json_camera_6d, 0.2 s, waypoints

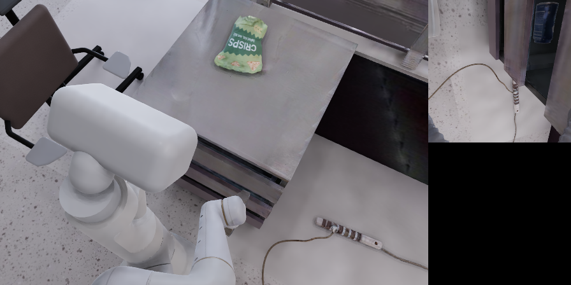R 81 253 1182, 20 19 96, 47 -88 8, 146. Camera 970, 0 -42 -91
{"arm": {"position": [0.081, 0.253, 1.182], "rotation": [-0.860, -0.434, 0.268, 0.468, -0.880, 0.078], "gripper": 0.146}}

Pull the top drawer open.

{"arm": {"position": [0.086, 0.221, 1.132], "rotation": [-0.846, -0.437, 0.307, 0.464, -0.886, 0.017], "gripper": 0.147}}
